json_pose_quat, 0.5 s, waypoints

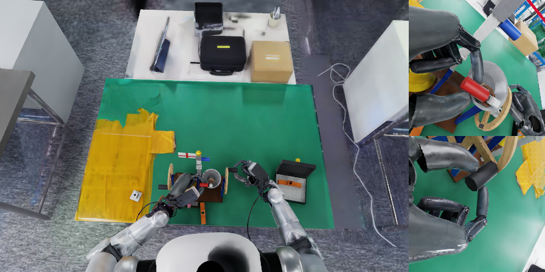R 445 -138 146, 8 97 -21, 99 -10 -9, 20, tips 66 134 62, 40 128 141, 26 99 68, 2 107 71, -20 113 68. L 361 2 220, 8 -94 -34, -90 7 -42, 13, tips 45 -127 78, 7 -124 143, -8 -97 68, -29 -99 69, -49 -98 67. Camera 79 14 1326, 41 -2 -91, -3 -100 1
{"right": {"position": [0.445, -0.138, 0.146], "rotation": [0.447, -0.594, -0.501, -0.443], "gripper": 0.020, "thumb": [0.066, 0.134, 0.062], "index": [0.040, 0.128, 0.141], "middle": [0.026, 0.099, 0.068], "ring": [0.002, 0.107, 0.071], "little": [-0.020, 0.113, 0.068]}, "left": {"position": [0.361, 0.002, 0.220], "rotation": [0.281, 0.458, -0.677, 0.503], "gripper": 0.013, "thumb": [0.045, -0.127, 0.078], "index": [0.007, -0.124, 0.143], "middle": [-0.008, -0.097, 0.068], "ring": [-0.029, -0.099, 0.069], "little": [-0.049, -0.098, 0.067]}}

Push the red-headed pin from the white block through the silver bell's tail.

{"right": {"position": [0.444, -0.138, 0.146], "rotation": [0.450, -0.591, -0.502, -0.443], "gripper": 0.000, "thumb": [0.067, 0.134, 0.062], "index": [0.040, 0.128, 0.140]}, "left": {"position": [0.361, 0.001, 0.221], "rotation": [0.282, 0.457, -0.677, 0.503], "gripper": 0.032, "thumb": [0.050, -0.125, 0.088], "index": [0.006, -0.129, 0.146]}}
